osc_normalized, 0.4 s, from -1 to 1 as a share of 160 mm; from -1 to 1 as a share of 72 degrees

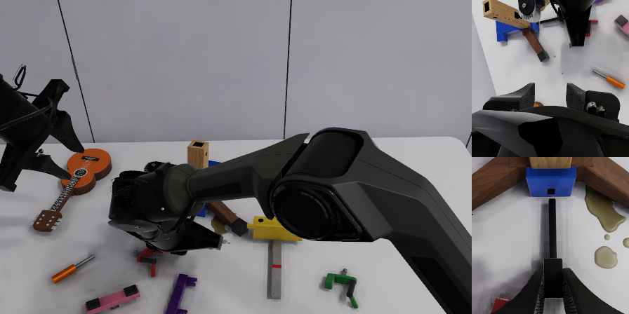R 360 44 18, 47 -18 -86, -35 -94 1, 14. L 385 191 174, 26 -40 -88, -84 35 -41, 37. Camera -181 -3 618, 78 -6 -62, -8 -100 0

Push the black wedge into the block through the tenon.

[0.025, -0.009, 0.000, 0.000, 0.000, 0.000, 1.00, 0.000, 0.000, 0.000, 0.000, 0.000, 0.000, 0.25]
